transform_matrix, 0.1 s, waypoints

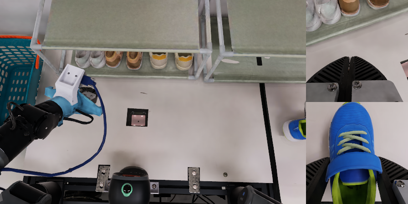R 205 -491 218, 1 -42 -91, -100 -6 2, 61. L 299 175 226, 55 -20 -81, -35 -94 0, 0. Camera 88 -18 846, 29 0 -96, 3 -100 0
right matrix: 0.059 -0.998 0.008 0.205 -0.907 -0.057 -0.417 -0.491 0.416 0.017 -0.909 0.218; gripper: 0.061
left matrix: 0.760 -0.346 0.550 0.299 -0.280 -0.938 -0.204 0.175 0.587 0.001 -0.810 0.226; gripper: 0.000

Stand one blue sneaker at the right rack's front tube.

right matrix: 0.065 -0.998 0.018 0.208 -0.907 -0.067 -0.417 -0.491 0.417 0.011 -0.909 0.227; gripper: 0.020
left matrix: 0.759 -0.354 0.547 0.299 -0.286 -0.935 -0.208 0.174 0.586 0.002 -0.811 0.226
